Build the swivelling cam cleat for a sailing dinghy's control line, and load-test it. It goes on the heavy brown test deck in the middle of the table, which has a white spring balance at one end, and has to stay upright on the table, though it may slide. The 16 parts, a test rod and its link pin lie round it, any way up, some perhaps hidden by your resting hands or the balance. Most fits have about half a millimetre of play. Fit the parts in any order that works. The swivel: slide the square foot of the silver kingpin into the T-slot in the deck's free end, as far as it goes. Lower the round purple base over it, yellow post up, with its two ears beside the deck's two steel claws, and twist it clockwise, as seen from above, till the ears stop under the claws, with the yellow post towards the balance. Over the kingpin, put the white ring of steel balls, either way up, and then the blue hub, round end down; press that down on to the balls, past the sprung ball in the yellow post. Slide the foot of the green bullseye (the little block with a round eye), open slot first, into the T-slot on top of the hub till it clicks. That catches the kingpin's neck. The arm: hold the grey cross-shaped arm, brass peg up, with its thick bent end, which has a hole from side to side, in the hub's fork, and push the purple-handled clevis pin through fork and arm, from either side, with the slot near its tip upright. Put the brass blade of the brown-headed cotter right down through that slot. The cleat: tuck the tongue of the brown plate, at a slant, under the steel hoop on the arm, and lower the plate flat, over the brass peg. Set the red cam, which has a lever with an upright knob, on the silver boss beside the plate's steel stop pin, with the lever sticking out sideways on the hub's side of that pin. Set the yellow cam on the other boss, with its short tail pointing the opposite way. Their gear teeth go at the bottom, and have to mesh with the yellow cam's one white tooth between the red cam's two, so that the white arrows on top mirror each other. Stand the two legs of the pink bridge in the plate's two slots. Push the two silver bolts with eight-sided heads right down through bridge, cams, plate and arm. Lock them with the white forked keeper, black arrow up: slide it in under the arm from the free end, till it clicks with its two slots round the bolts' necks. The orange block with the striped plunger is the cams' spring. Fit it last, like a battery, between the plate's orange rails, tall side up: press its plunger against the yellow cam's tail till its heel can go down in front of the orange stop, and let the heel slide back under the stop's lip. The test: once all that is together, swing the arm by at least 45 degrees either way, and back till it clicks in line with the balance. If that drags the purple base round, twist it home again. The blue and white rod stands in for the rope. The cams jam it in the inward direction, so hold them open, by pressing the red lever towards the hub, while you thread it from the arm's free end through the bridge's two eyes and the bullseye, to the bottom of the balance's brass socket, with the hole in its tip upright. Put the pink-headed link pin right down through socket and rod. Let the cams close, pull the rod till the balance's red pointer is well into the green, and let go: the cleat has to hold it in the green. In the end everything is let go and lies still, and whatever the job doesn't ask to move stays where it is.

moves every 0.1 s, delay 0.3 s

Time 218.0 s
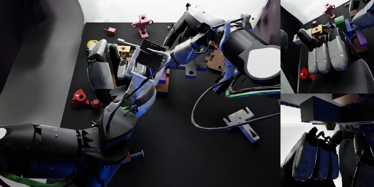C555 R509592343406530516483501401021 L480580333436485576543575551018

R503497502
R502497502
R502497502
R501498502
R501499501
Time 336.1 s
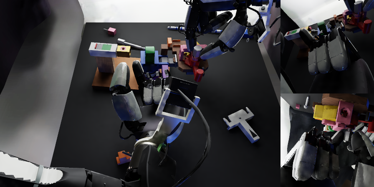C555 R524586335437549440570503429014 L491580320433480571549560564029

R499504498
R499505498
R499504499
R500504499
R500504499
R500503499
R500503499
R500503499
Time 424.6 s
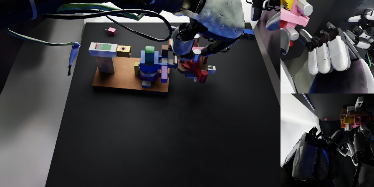C555 R559578348421539453546487412022 L525586335503596472598502520015

L498498523502492501490
L496498525504491501490
L497498518504494500490
L497498516503495500490
L496499515502495500490
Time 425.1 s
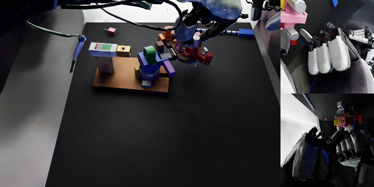C555 R559578348421539453546487412022 L525586345508596472594503535015

L495498515503495501490
L495498514503495501490
L495498514503496501490
L495498514503496501490
L495498514503495501490
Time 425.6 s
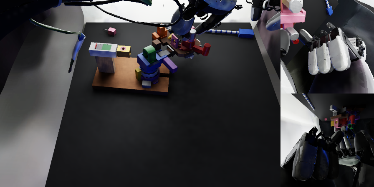C555 R559578348421539453546487412022 L524586349510596473591502542015

L496498511503497501490
L498498508503499501490
L498498507503499501490
L499498506503499500490
L498498506503499500490
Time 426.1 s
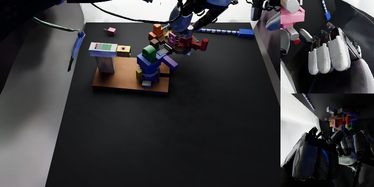C555 R559578348421539453546487412022 L523586352511596474589503546015

L499498505
L499499504
L500499503
L500499502
hold
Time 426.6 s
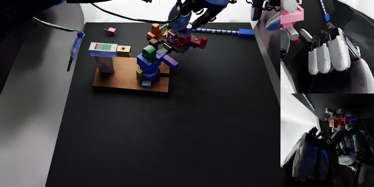C555 R559578348421539453546487412022 L522586353510596475589502546015

hold
L506500488500505500490
L511501477500510500490
L511501468499514500490
L510501464498515500490
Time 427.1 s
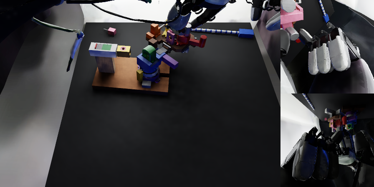C555 R559578348421539453546487412022 L522586354510597476589502546015

L505501465498514500490
L501500469498512500490
L498500474497510500490
L498500484498506500490
L497501487498504500490
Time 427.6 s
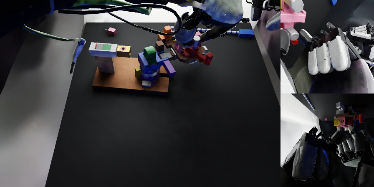C555 R559578348421539453546487412022 L525586342505597478596502528015

L496501488498505500490
L496500487498505500490
L496500488498504500490
L496501489499504500490
L495501489499504500490
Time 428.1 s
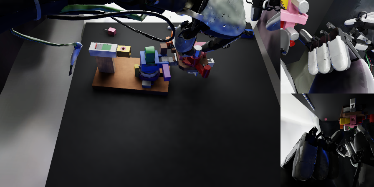C555 R559578348421539453546487412022 L525586336503597476598502519015

L495501489499504500490
L496500492498503500490
L497500495
L498501497
L499501497
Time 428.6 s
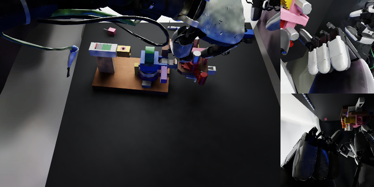C555 R559578348421539453546487412022 L524586332502597476599502513015

L499501497
L499500497
L499500498
hold
hold
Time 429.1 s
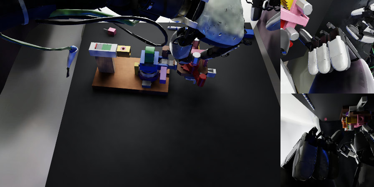C555 R559578348421539453546487412022 L524586331501597475599502512015

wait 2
L500500500500501500517
L500500500500500500517
L501500500500500500513
L501500501501500500508
L501500501501500500506
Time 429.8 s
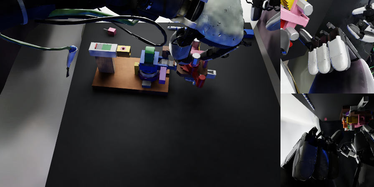C555 R559578348421539453546487412022 L523586331501597474599502511016

L501500500501500500505
L500500500500500500505
L500500500500500500505
L500496503
L500492504
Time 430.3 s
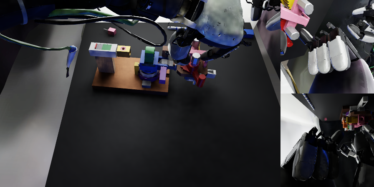C555 R559578348421539453546487412022 L523586331501597474599502512021

L500480507
L500469510
L501476508
L502489503
hold
L501501499
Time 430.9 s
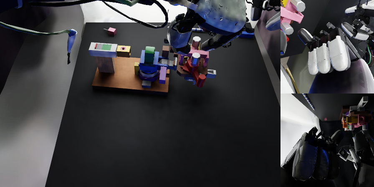C555 R559578348421539453546487412022 L523579333501597474599502512022

hold
L501501499
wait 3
R504508498495502495515
R509515496489505490515
R512521496488506487513
R511522498489507487509
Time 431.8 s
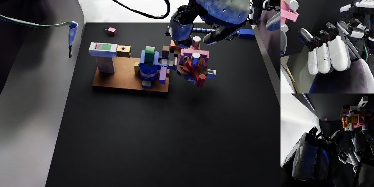C555 R559578348421539453545485412023 L523577333501597475599502511022

R512523499491508486507
R513524499492509486506
R515524501493509485505
R516523502494509485505
R517522505497510484500
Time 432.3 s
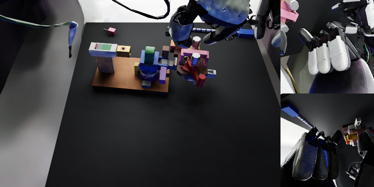C555 R565589346424545454528460413032 L523578333501597475599502511022

R517521507498510484500
R518519510501510484500
R519517513503510484500
R518513518506509484500
R517511521508507485500
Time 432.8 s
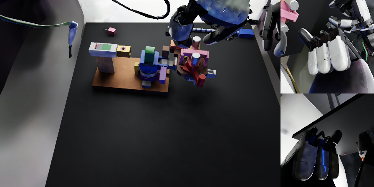C555 R573599348429560464500448414033 L523578333501597475599502511022

R513507525511505486500
R509504527513504487500
R502500530515501488500
R497497531516498490500
R489495528516494493500
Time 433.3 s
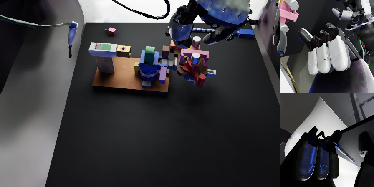C555 R582603357441579484473462412033 L523578333501597475599502511022

R486495523513493495500
R486496518511493496500
R490498510506496498500
R491500506504495498500
R489501505504496499500
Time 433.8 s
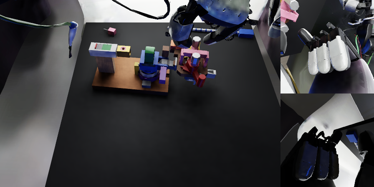C555 R581601371451587504472488405033 L523578333501597475599502511022

R489501505504496499500
R489501504503495499500
R490501504502496500500
R491501504502497500500
R491501504503497500500
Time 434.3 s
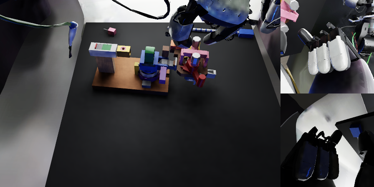C555 R577601374452588508477496403033 L523578333501597475599502511022

R493501503503497499500
R497501501501497499500
R498501500
R497500500
hold
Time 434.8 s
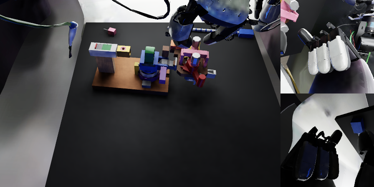C555 R574601376453588509482500402033 L523578333501597475599502511022

hold
hold
R495508501
R491514502
R489517501
R489514501
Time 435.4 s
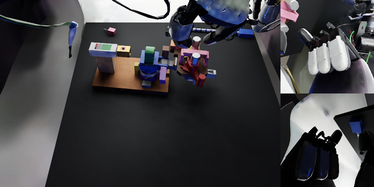C555 R572601376451587509481500402033 L523578333501597475599502511022

R491511501
R493510501
R494509500
R496507500
R496507500
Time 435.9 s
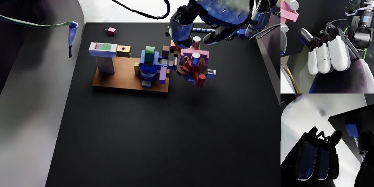C555 R569607377451587509482500402033 L523578333501597475599502511022

R496507500
R496506500
R497504500500499499492
R498503500500499500492
R500502500500500500494
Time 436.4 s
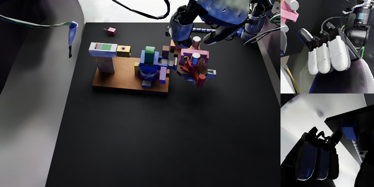C555 R568610377451587509482500402033 L523578333501597475599502511022

R500502500
R500502500500500499472
R500501499500500499472
R500501499500500500484
R500501500500500500484
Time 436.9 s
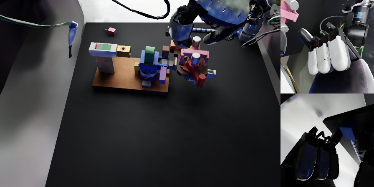C555 R567611377451587509483500402026 L523578333501597475599502511022

R500501500500500500484
hold
hold
hold
hold
R501495500
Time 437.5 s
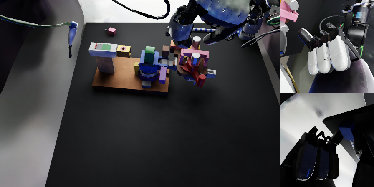C555 R567611377452587509482500402021 L523578333501597475599502511022

R503489500
R502477500
R502467501
R503473503
R504486503
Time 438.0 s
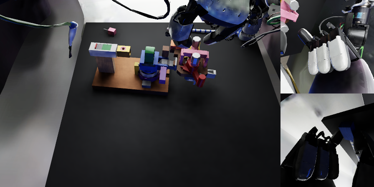C555 R566610376453588507484500401021 L523578333501597475599502511022

R504495501
R502497501
R501497501
R502497501
R501498501
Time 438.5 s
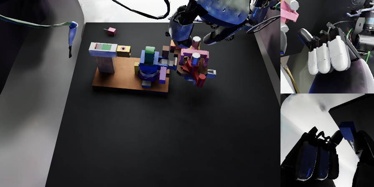C555 R566603377452587508483500401021 L523578333501597475599502511022

hold
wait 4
R511501491499501499490 L502488499502501500507
R522502482498502498490 L503477499504503500507
R532502475498502497490 L504479500508506498506
R539503473498503496490 L505486498509507497505
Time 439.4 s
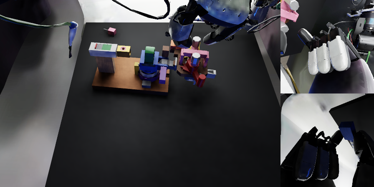C555 R567602377451587508483500401021 L523578333501597475599502512022

R539502474498503496490 L502495496508506498505
R536501472499503496490 L501501495509506498505
R533499470500503497490 L502505494510507498505
R532498471500502496490 L501508493508506499500
R531495469501501496490 L501508492509506498500
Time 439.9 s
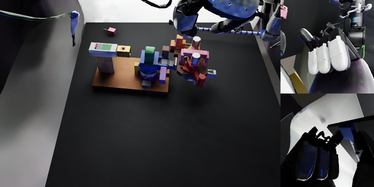C555 R578604365453588508479497402021 L526571333502600491600498500024

R529492467502501497490 L502507492511506497500
R526492471501500496490 L501507492508505498500
R522489469502500497490 L500507491509504499500
R517485466503500499490 L500506491511505498500
R515487470502498498490 L500505490508504498500
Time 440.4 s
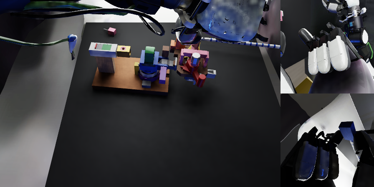C555 R587603352455589509477499403021 L527574331505600507599496489025

R510486470502497499490 L498505489508504499500
R505484468503497501490 L498504490512505498500
R504486472502497500490 L498504490509504499500
R499489472501497500490 L496505487509503499500
R491489471502497502490 L497503486514504499500
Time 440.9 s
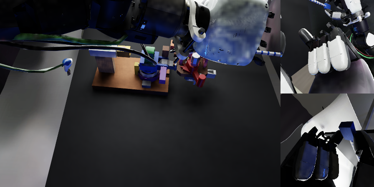C555 R590597337452587512479503402021 L528575327510595528597497478025

R494493478501497500490 L494504480515505500500
R500497489 L493504478515505500500
R503498498 L491502478515504501500
R503499500 L490503477515504502500
L491506478514504503500
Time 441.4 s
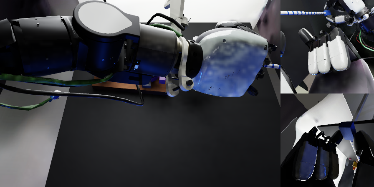C555 R587593327449586511484503401021 L528576322514586548595502470025

L491510481512503503500
L493514491507502502500
L495516499
L498513503500499501500
L499510504
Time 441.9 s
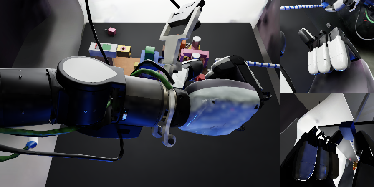C555 R587593327450586511484504401021 L525577313516571569592514464025

L500509503500500501500
L500509503
L500509503501501500500
L501509502
L500507501500500500500
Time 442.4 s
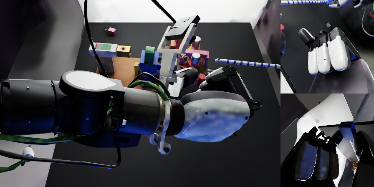C555 R588593327450586511484504401021 L524582314515570570592515464025

L501503500
hold
hold
hold
hold
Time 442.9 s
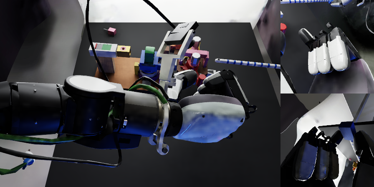C555 R588593327450586511484504401021 L525585315516569570592516464025

L501506506
L502510510
L502512511
L502510509
L503508507
L502507506
L502506505
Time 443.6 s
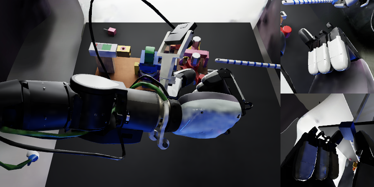C555 R588593327450586511484504401021 L525588318515569570592516464025

L502504503
L502504503
L502505504
L501504504
L501502502500500501473
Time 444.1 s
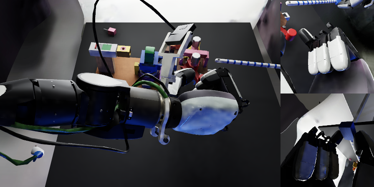C555 R588593327450586511484504401021 L526591321516569570592516464025

L501501500500500500473
L501499500501501500483
L501499500500500500491
L501499500500500500491
L500499500500500500491
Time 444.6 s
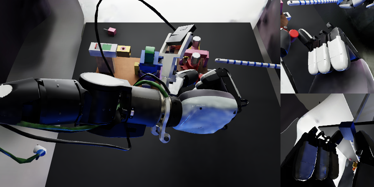C555 R588593327450586511484504401021 L526592322515570570592516464013

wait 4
L495500498500507500491
L491499497500514500491
L489498497500519499491
L487499499500519500491
L486499501500518500491
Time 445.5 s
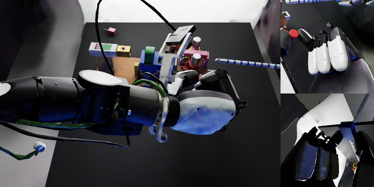C555 R588593327450586511484504401021 L525592321519570569590516459013

L487499501500518500491
L488500505500517500491
L490500509500514500491
L493499510500510500491
L494500512500507500491
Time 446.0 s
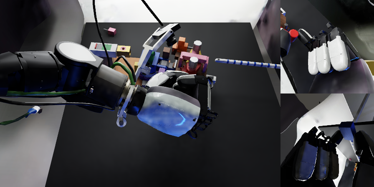C555 R588593327450586511484504401021 L520592318543570557569515430013

L494500514501506500491
L494500515501505501491
L494500515501504501491
L495500513
L495501511
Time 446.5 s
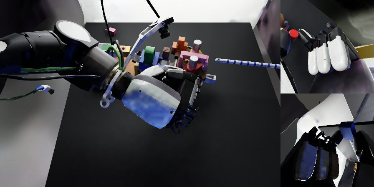C555 R588593327450586511484504401021 L519592320553570548556513418013

L494501509502498501491
L494501508502498501491
L494501508501497501491
L494500508501497501491
L494500507501498501491
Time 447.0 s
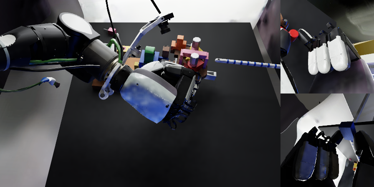C555 R588593327450586511484504401021 L519592321555570546553513416013

L494501507
L495501506
L496502504
L496502503
L497501503
L497501503
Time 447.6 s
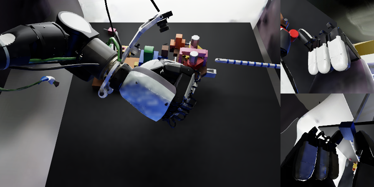C555 R588593327450586511484504401021 L519591322555570547554514417013

L497501502
L498501502
L499500501
hold
hold
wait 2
